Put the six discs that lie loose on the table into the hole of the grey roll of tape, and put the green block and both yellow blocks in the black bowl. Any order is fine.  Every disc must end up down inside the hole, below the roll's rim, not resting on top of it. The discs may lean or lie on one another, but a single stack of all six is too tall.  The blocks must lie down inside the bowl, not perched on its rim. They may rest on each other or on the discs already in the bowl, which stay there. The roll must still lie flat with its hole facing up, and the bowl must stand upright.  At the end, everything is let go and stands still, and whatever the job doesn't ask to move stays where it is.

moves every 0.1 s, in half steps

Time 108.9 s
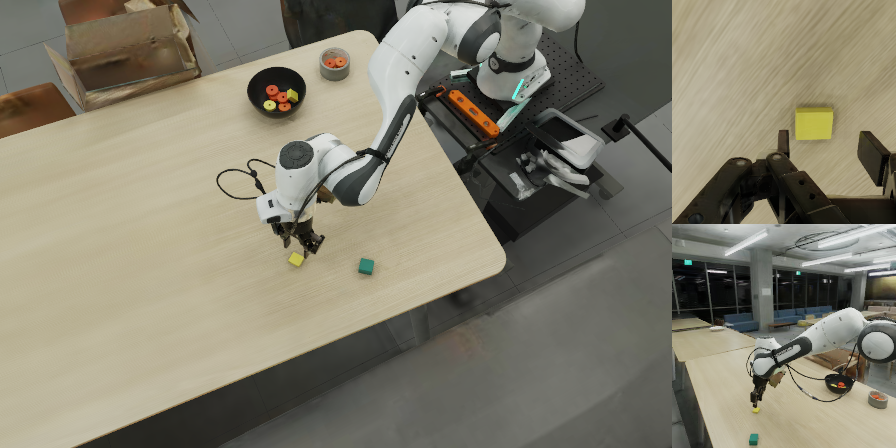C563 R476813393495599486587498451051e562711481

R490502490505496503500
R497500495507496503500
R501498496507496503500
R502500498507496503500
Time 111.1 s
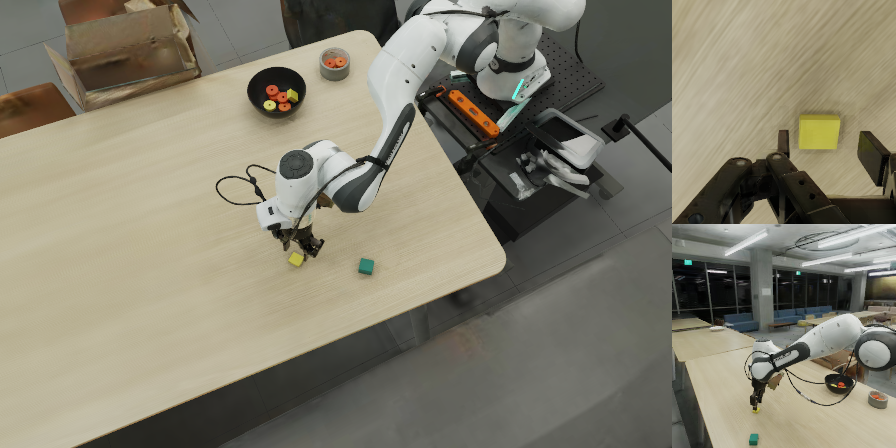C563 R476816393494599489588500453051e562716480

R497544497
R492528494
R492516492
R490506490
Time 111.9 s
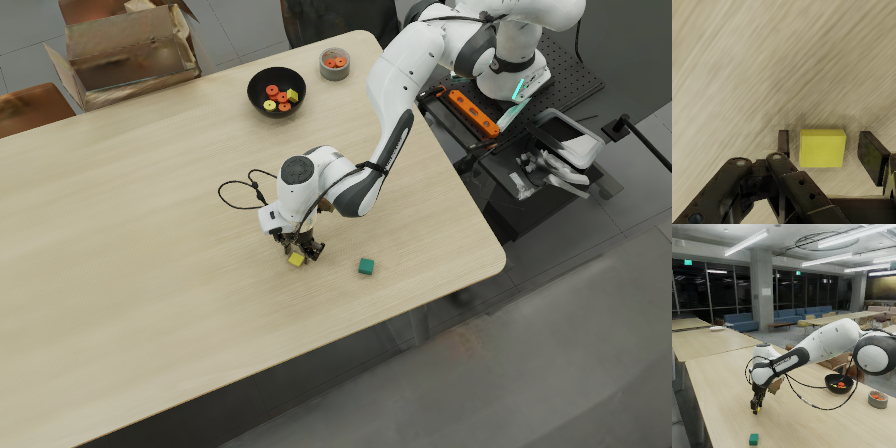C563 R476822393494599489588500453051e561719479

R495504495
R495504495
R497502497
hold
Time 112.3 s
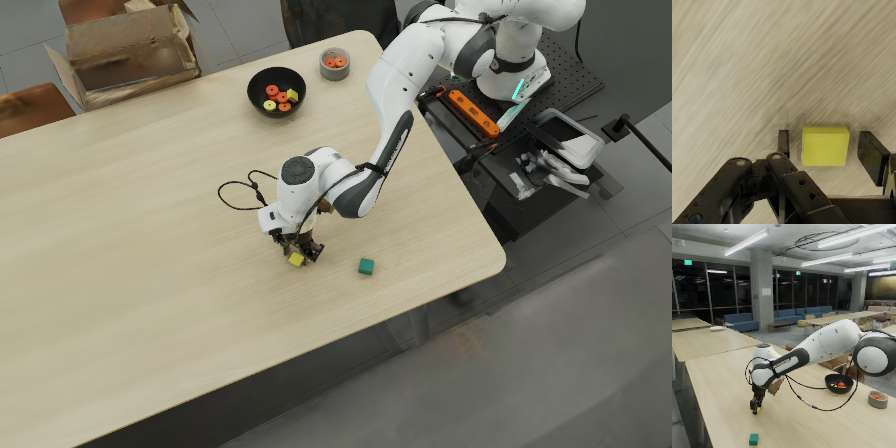C563 R475822392493599488588500452051e561720479

hold
hold
hold
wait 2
R500500502500498500460
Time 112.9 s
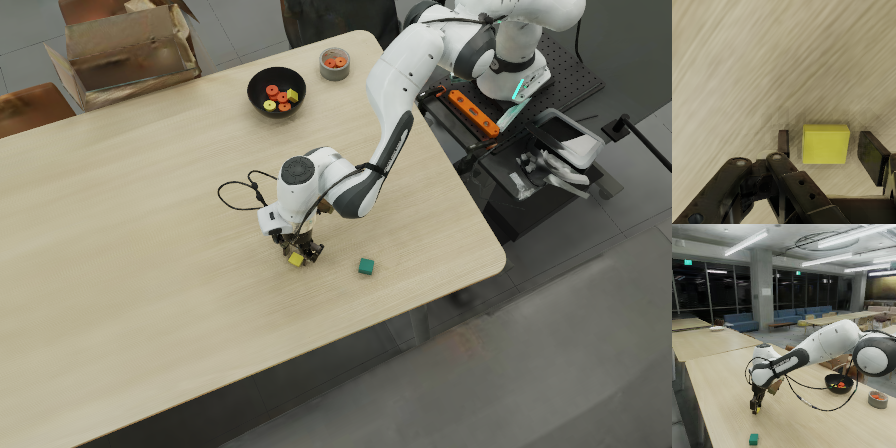C563 R475822392493599488588500452049e561720479

R500500502500498500460
R500500502500498500460
R500500502500498500462
R500500502500500498470
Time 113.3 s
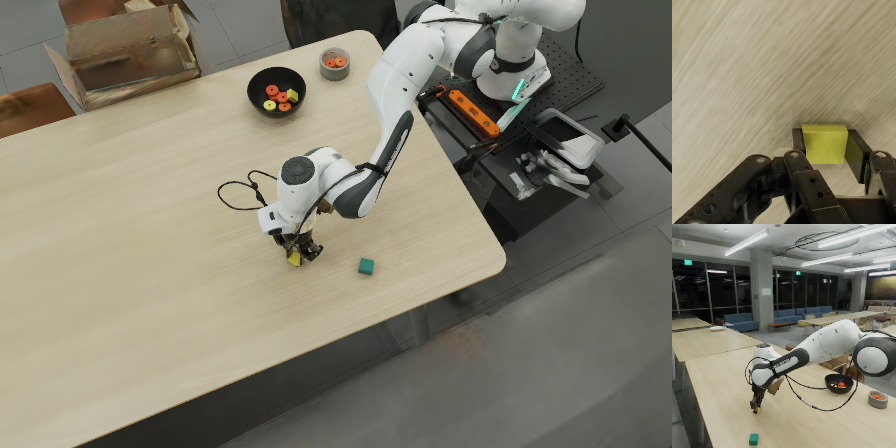C563 R475822392493599488588500453031e561720479

R500500502500500498470
R500486502500500498470
R500472502
R500436508
R502404516
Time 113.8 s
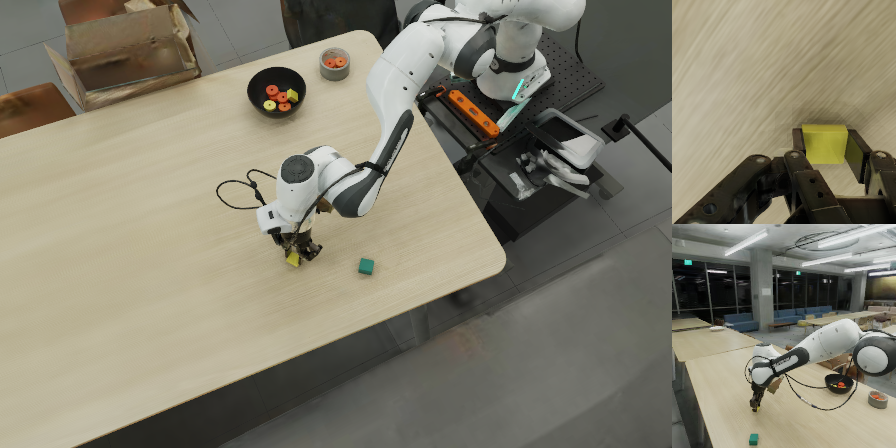C563 R474821391492599487588501452031e561720479

R497388550501508496490
R499386584505514493490
R497412632506522490490
R499438666508530488490
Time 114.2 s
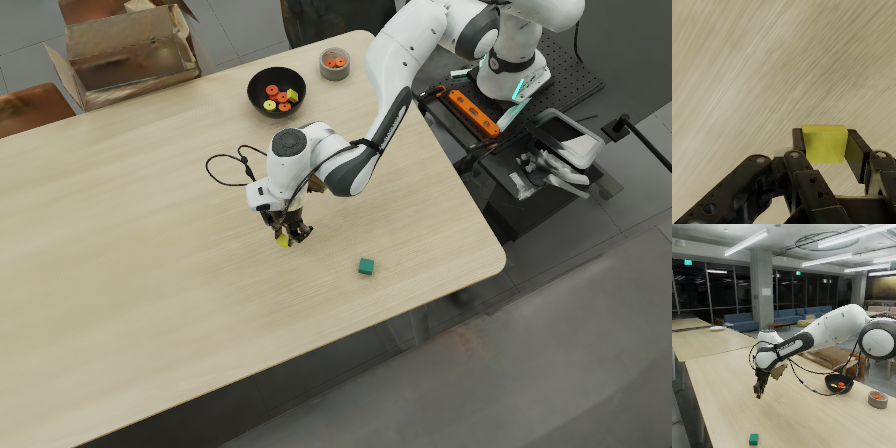C563 R468805400490599488585502448031e561708484

R501464686505534487490
R504480690503538487490
R507488687501538487490
R510490682501540487490
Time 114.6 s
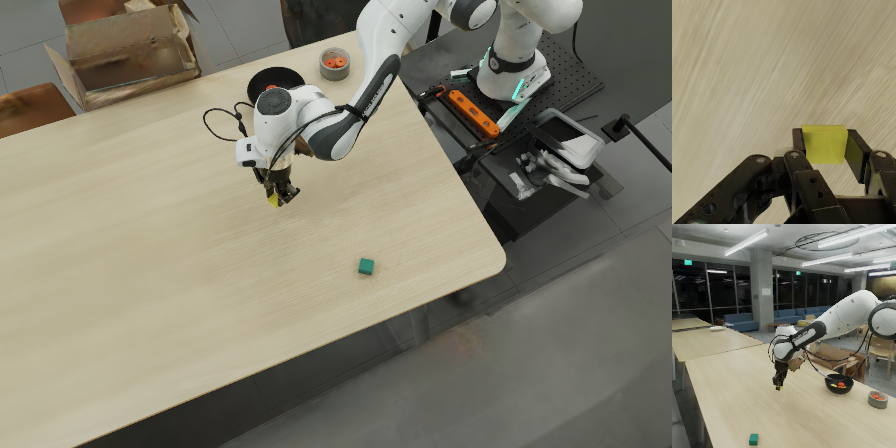C563 R461803428492599493576502435031e560696494

R509488676500540490490
R508486670498540490490
R507484669498540492490
R505484667498540492490
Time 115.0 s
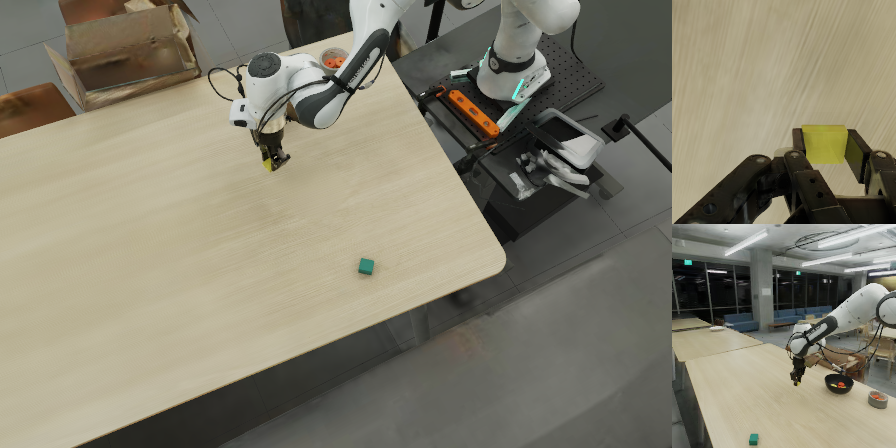C563 R457803451494600496566501425031e559689502

R504484665498540492490
R502486662498540492490
R501486660496540493490
R498488656496540493490
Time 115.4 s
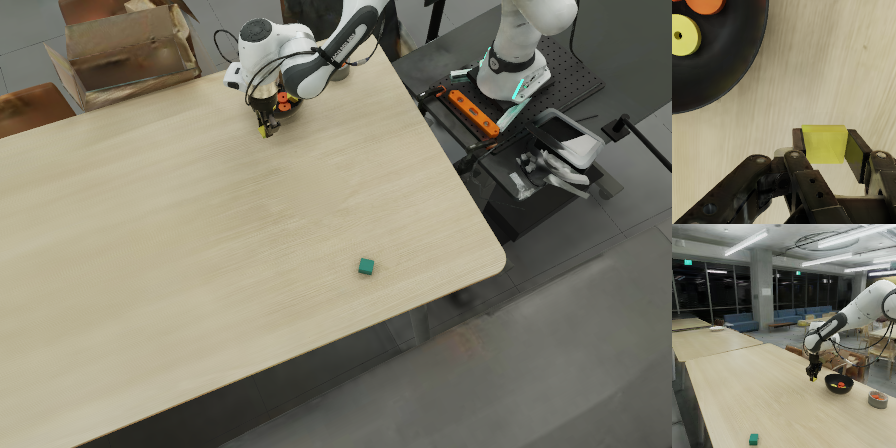C563 R452803482495600500550502413031e558686511

R498488656496540491490
R498488654496540491490
R500488637496538491490
R501488621496534491490
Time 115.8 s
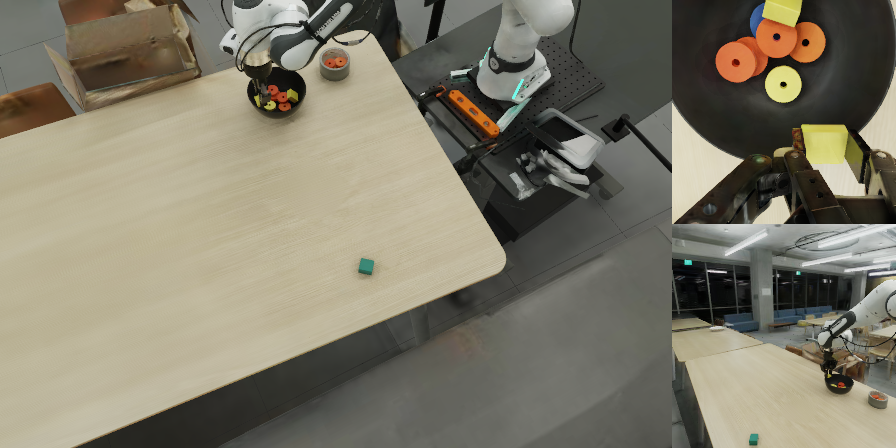C563 R448803505497600501536503407031e557685518

R505488579496526493490
R507490548494522493490
R509492514494516493490
R511494495494512493490
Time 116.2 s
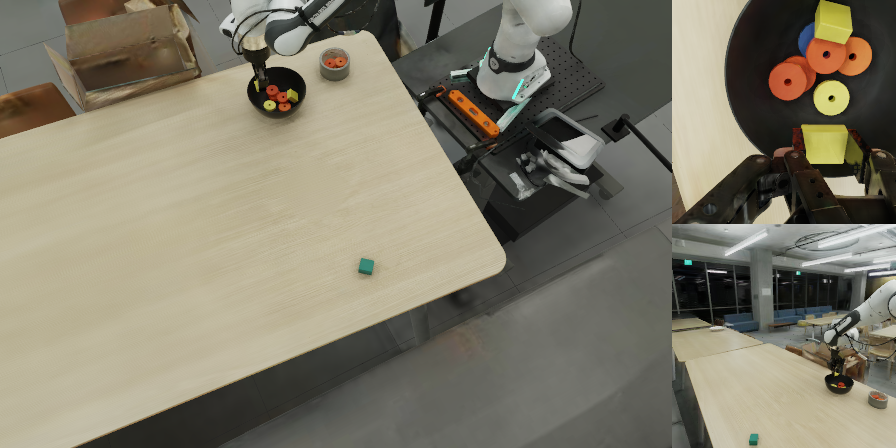C563 R447802518498600502528503404031e556685522

R511494487495508495490
R510496488495508495490
R511498487495508495490
R511498487495508495490
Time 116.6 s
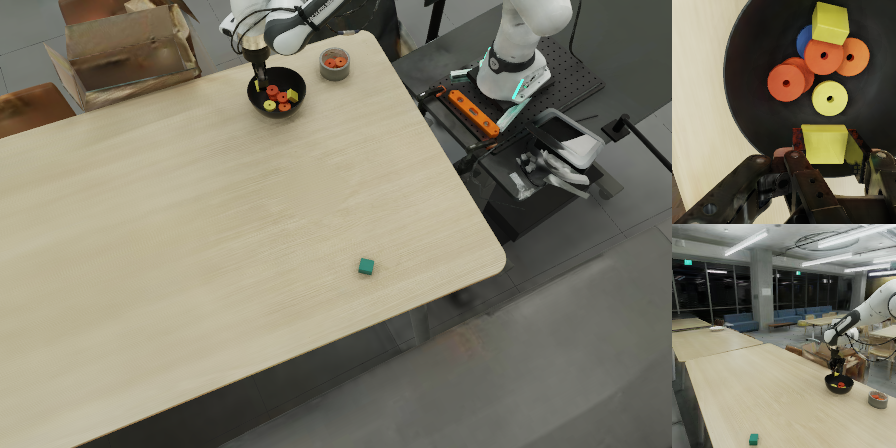C563 R447802518499600502526502403031e556685522

R508498490495506497490
R506496492
R505496495
R503498497
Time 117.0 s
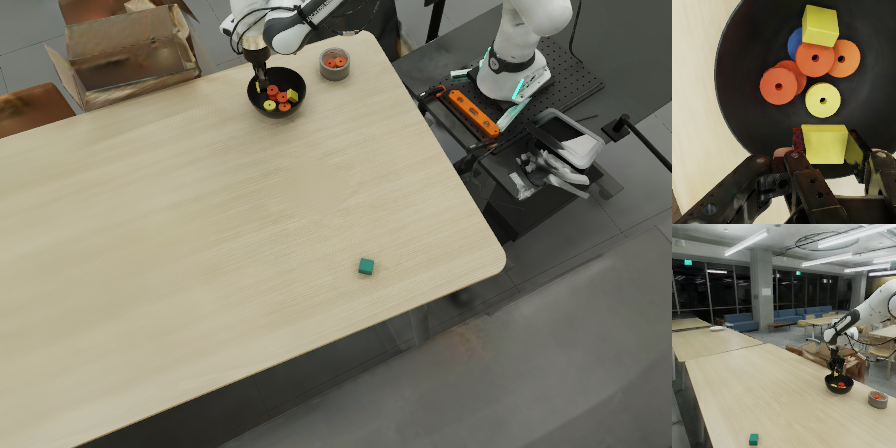C563 R448802517500600500524500403031e556685522

R502498498
R502496500
hold
hold
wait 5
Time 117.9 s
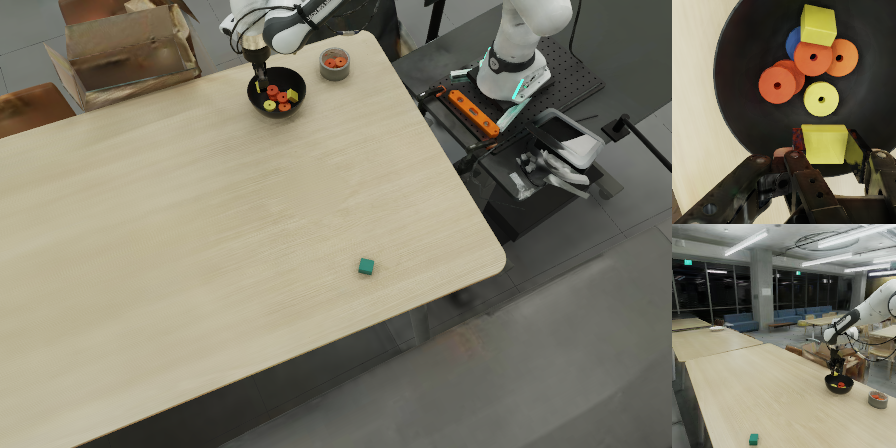C563 R448801516500600500524500403031e556685522

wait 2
R502512500
R500520498
R500542498
R498562498
R494574499
R490576500
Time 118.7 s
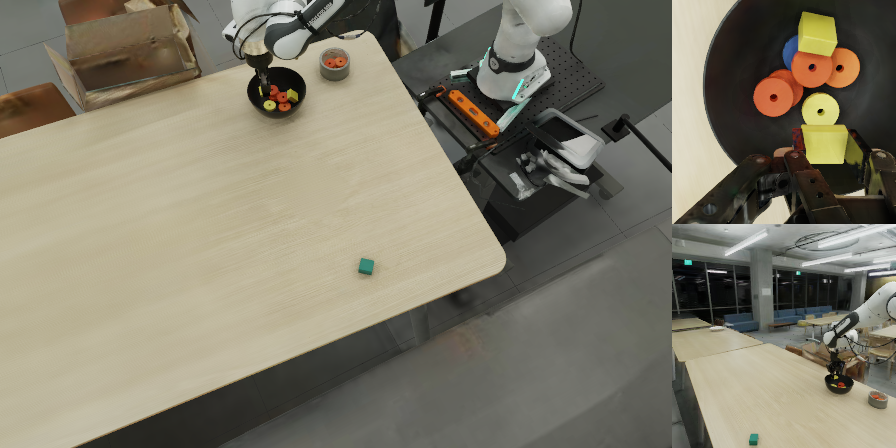C563 R449807516502600500524500403031e555687521

R486566501
R484554502
R482536500
R482524500
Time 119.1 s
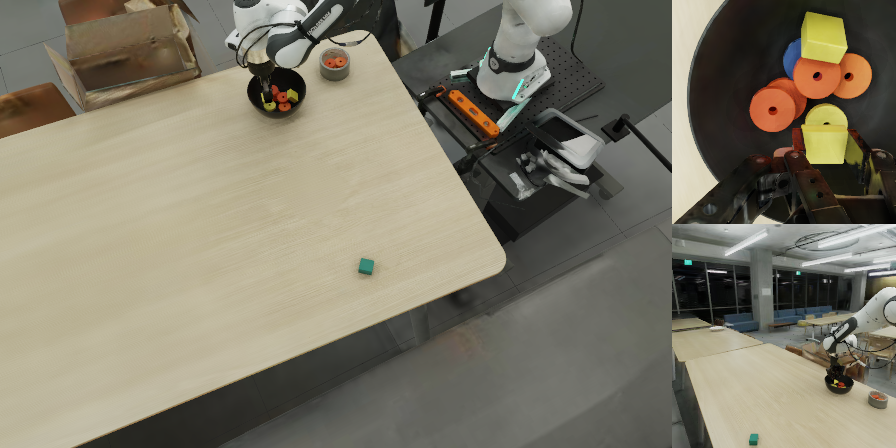C563 R450813516502600501524500403031e553690521

R482518500
R482514500
R482514500
R482514500
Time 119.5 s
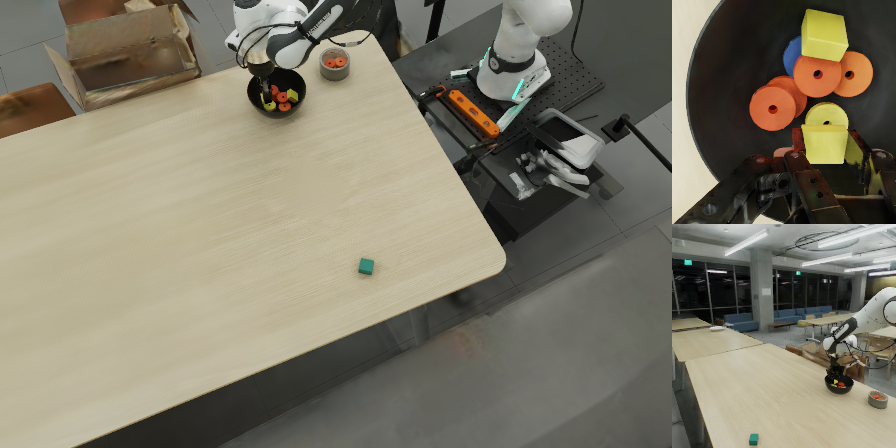C563 R449814516501600501524500403031e553690521

R484514500498500502514
R488512501498500502510
R490508500498500502510
R492504502
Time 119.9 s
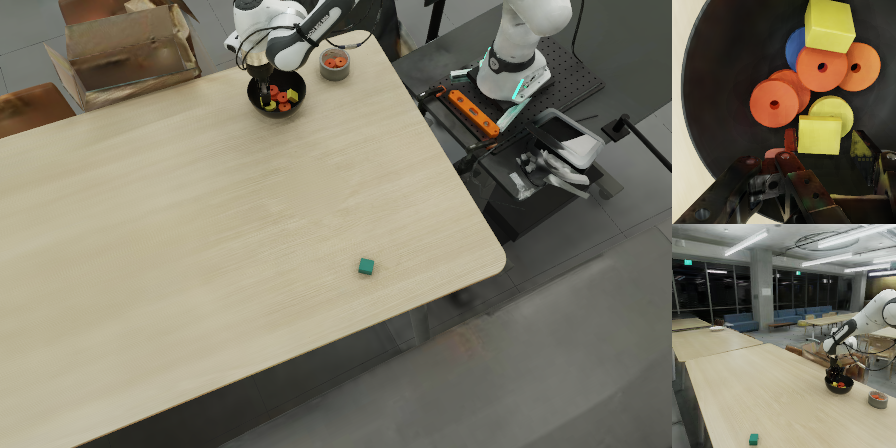C563 R448816516500600500523500403041e552691521

hold
hold
hold
hold
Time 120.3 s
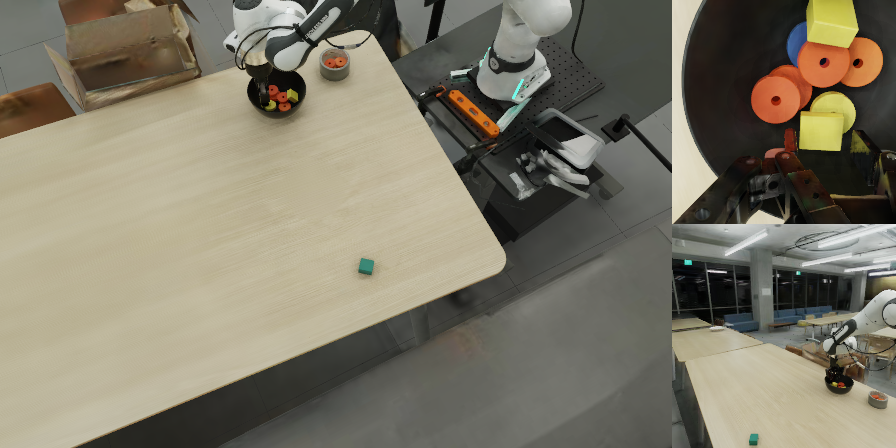C563 R447815516500600500523500403041e552692521

R504498499
R504498499
R504498499
R504498501
R504498501
R504498501
R504498501
R504484501
R504470501
R504440501
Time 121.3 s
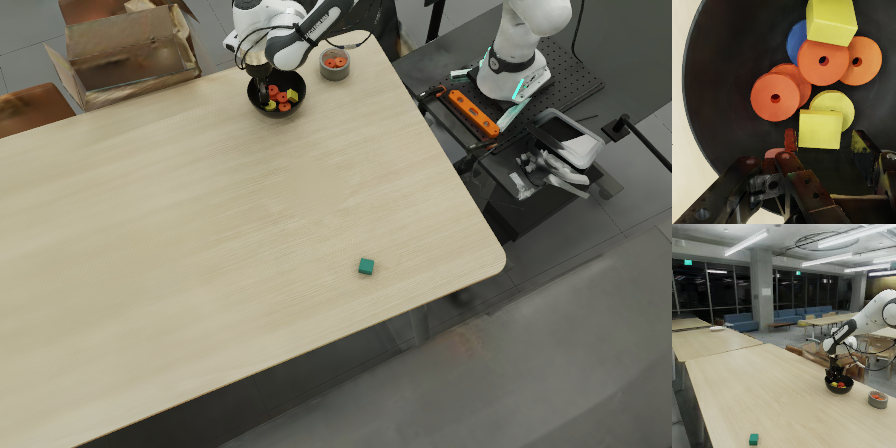C563 R447814516499600500524500403041e552691521

R506414501
R516414488
R525424476502502498500
R548452442503506497509
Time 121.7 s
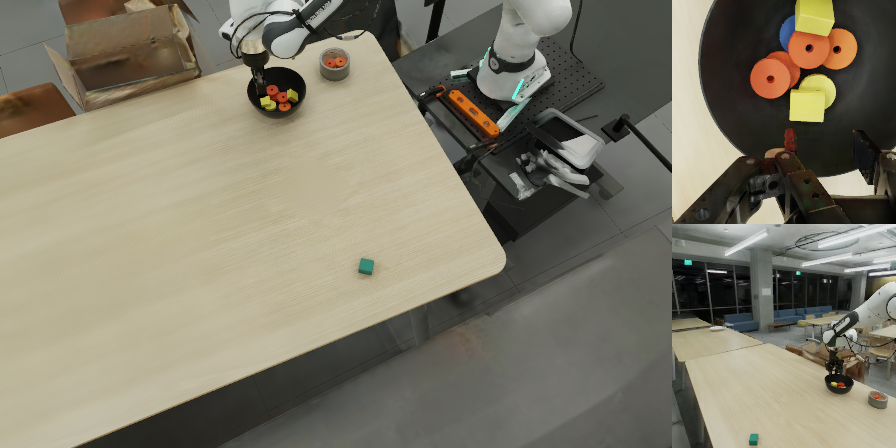C563 R446804514499600498524499403042e555686521

R571476408503512495509
R593492376503516495507
R604494360503520497500
R605492355504520501500
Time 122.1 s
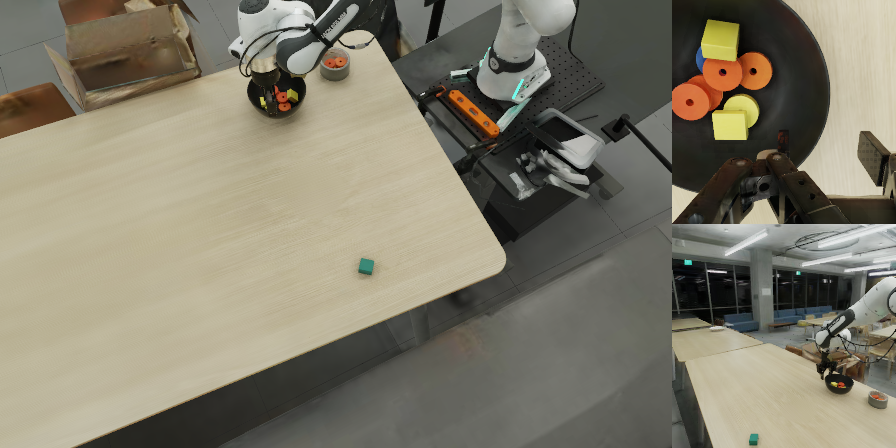C563 R456803494501600498519498402051e560682515

R606490359505522503500
R605488364505522503500
R603488368505522503500
R600490371507522503500
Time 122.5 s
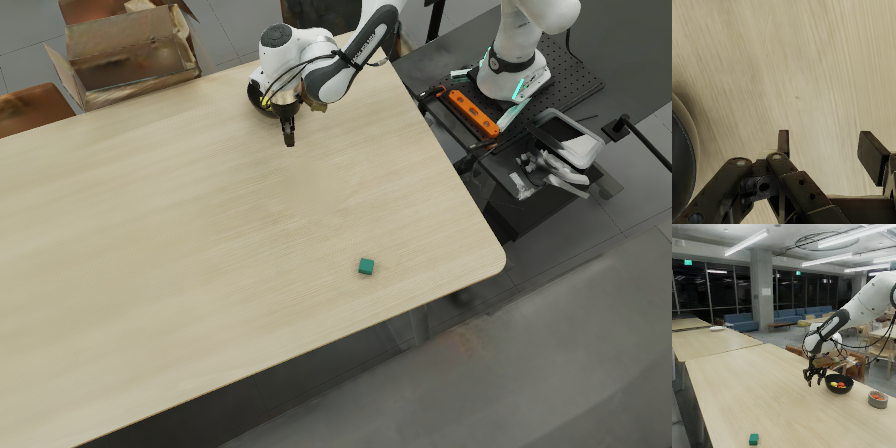C563 R471803470502600497511497401051e567678506

R598492371507522503500
R594500372507522505500
R592506371507520505500
R590514371507520505500
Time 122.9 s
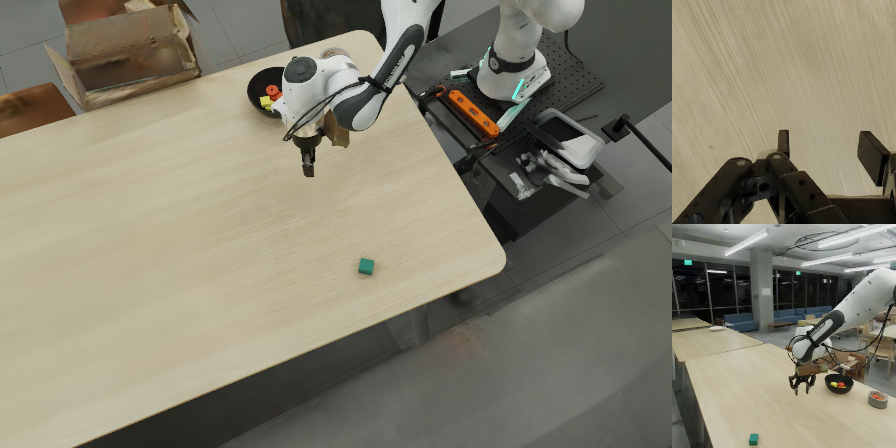C563 R485803446503600497502497400051e573677498

R586518372505520505500
R581526369505522505500
R577534368508522506500
R574540364508522506500
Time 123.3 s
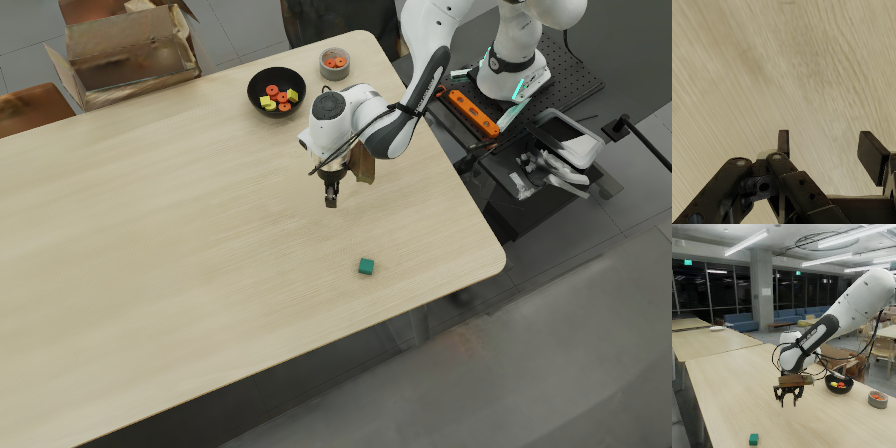C563 R501806425503600497493498400051e578678490

R568542357508520506500
R563540352506520507500
R561536351506520507500
R554530365506520507500
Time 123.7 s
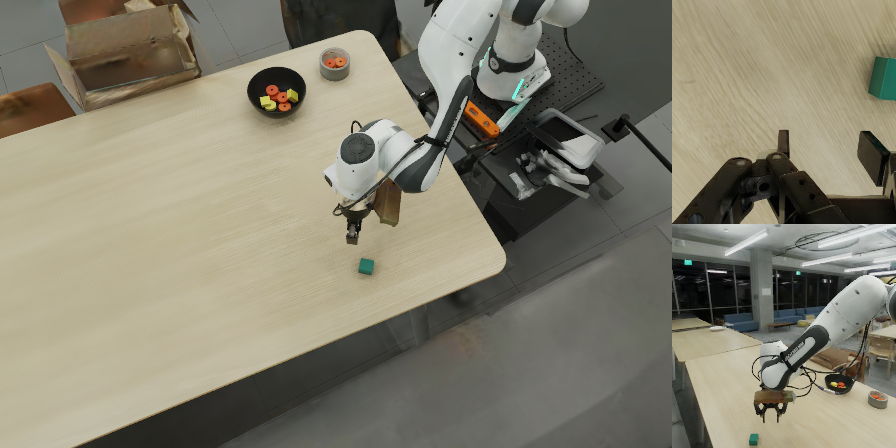C563 R512810405503600497486497401051e581683481

R548524376507518505500
R529516409507514505500
R513510438507512505500
R497508468508510506500
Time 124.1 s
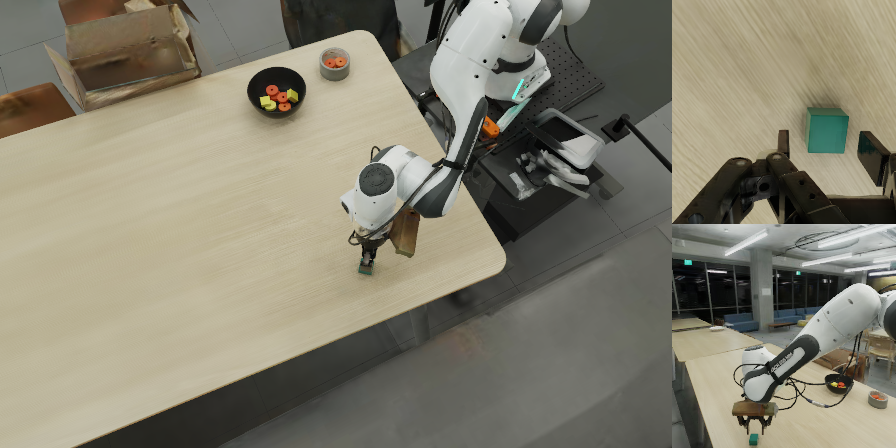C563 R521812388503600497480497402051e584690474

R489506488508508506500
R487506499508506506500
R488504503507504505500
R489504505509504504500
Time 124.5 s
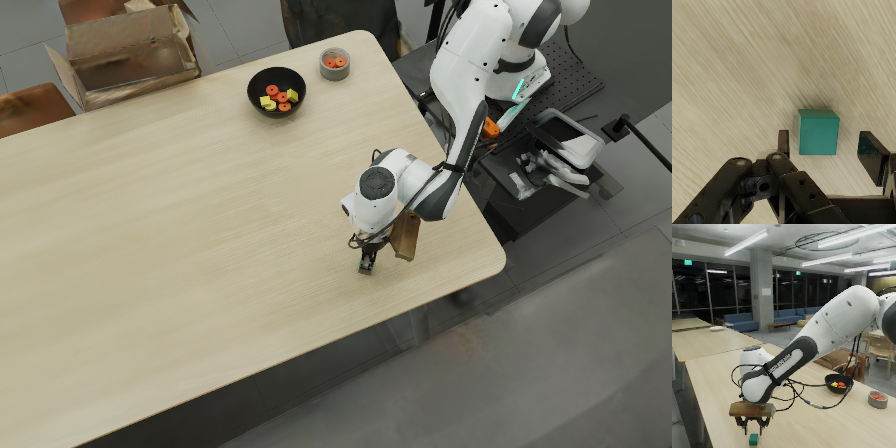C563 R521812386502600497478497402051e584691473

R489504505507504505500
R490504502507504505500
R492504502505502503500
R496502501
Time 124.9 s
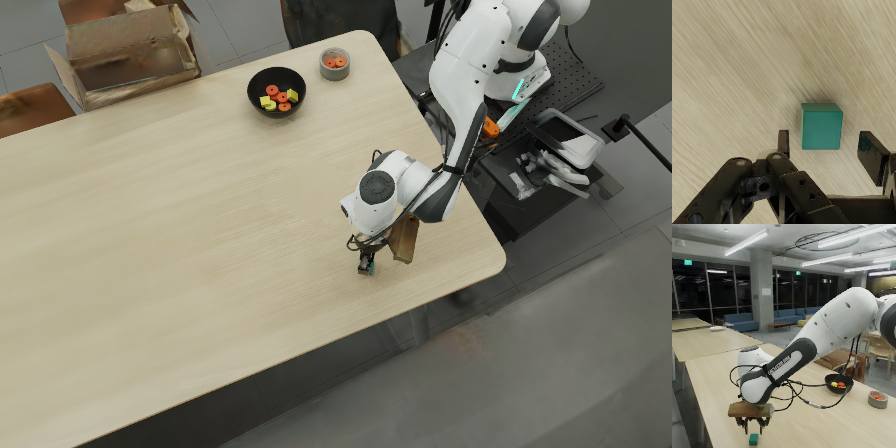C563 R520813387501600500477500403051e584692472

hold
hold
hold
hold
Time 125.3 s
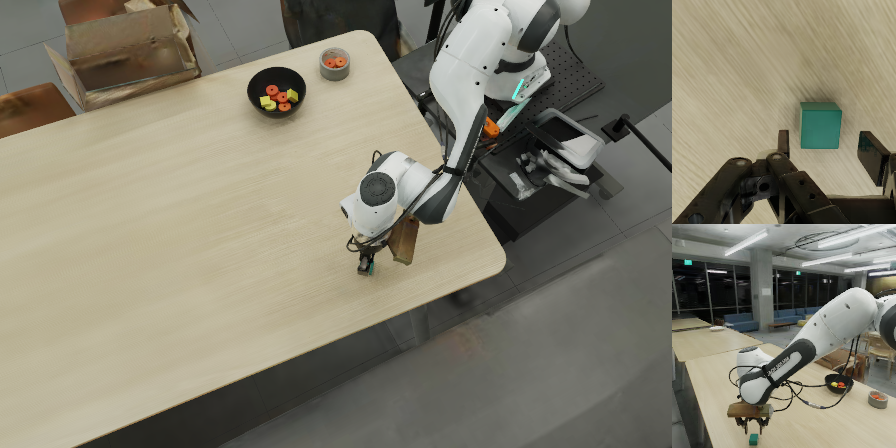C563 R520813387500600500477500403051e584693472

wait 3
R502506500
R504514499
R504530499
R502544500
R502548498
R498546492
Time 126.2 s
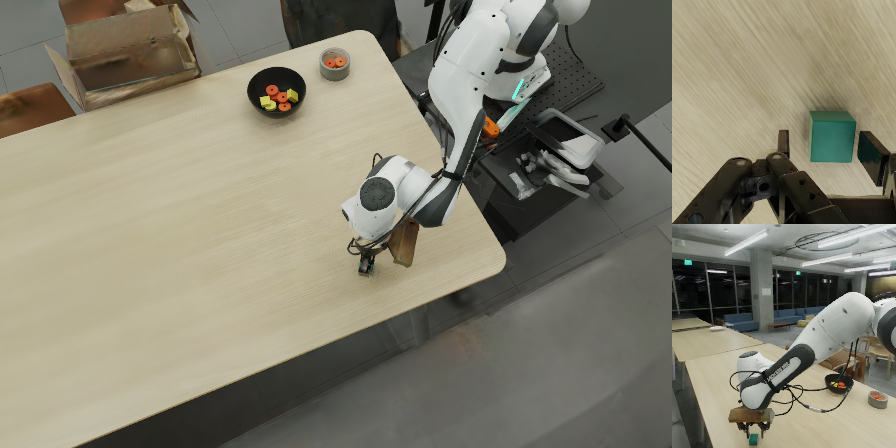C563 R521818388501600502477502403051e583695471

R495538489
R495528487
R495518487495500503500
R495510487495500503500
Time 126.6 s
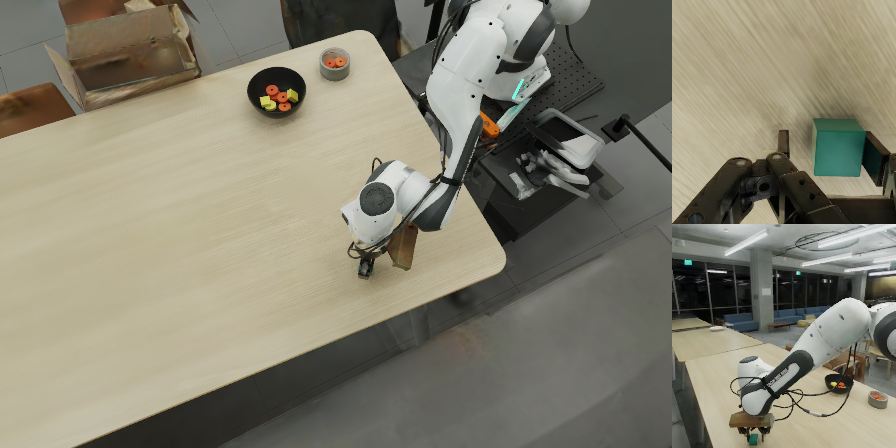C563 R521822388501600502477502403051e583697470

R495506489
R497504488
R496504491
R496504491
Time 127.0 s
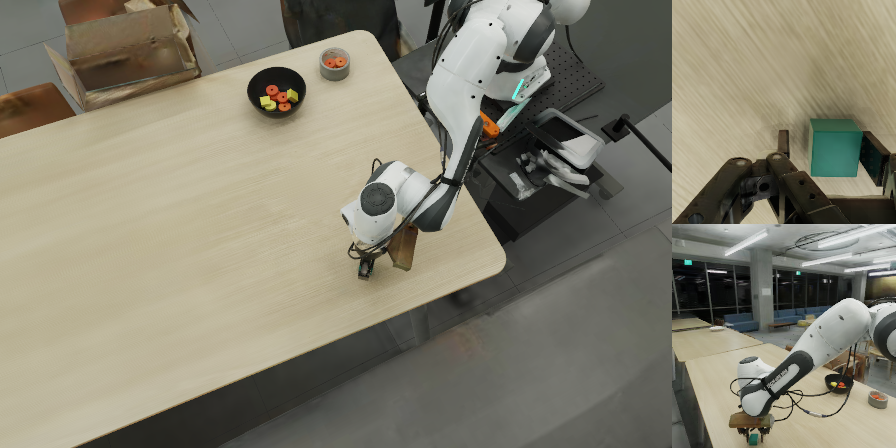C563 R520822387500600501477501403051e583698470

R498504492
R499504496
hold
hold
